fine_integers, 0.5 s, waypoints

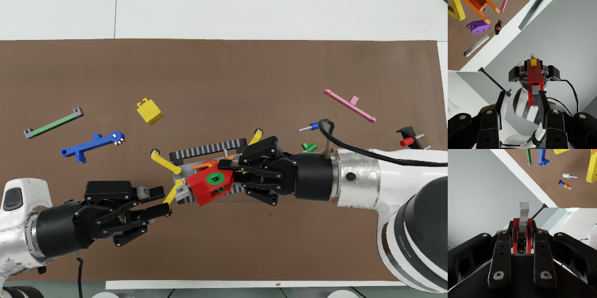R 470 -6 350, 7 96 -28, -72 -14 -68, 25. L 420 104 362, 26 -95 -19, 70 5 71, 39. Camera 462 0 748, 11 0 -99, 0 -100 0
47047,-611,35038,-17090,7882,4908,2531,41960,10438,36234,15465,8737,-3626,3908

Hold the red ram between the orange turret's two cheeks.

45880,-32,33804,-16299,7550,4798,38,42231,10343,36196,15438,8715,-3624,3928
